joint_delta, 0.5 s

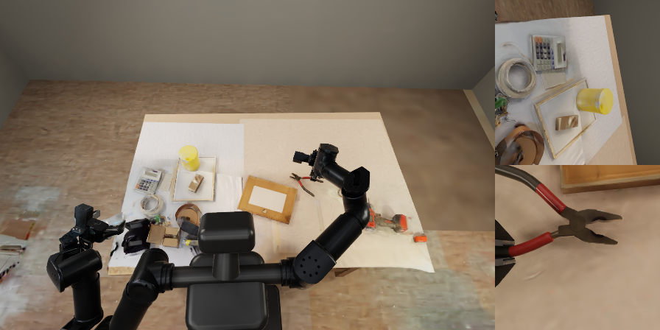R joints -91 -50 119 -74 -32 37 52, 513 -421 53, 2 -2 -100, 93 -38 2, 11. L joints 36 28 75 -152 26 75 -68, 254 440 277, 74 -30 -60, -38 -93 0, 107. Camera -138 -41 1308, 51 -3 -86, -4 -100 2

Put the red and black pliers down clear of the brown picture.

R554497439587496511524489
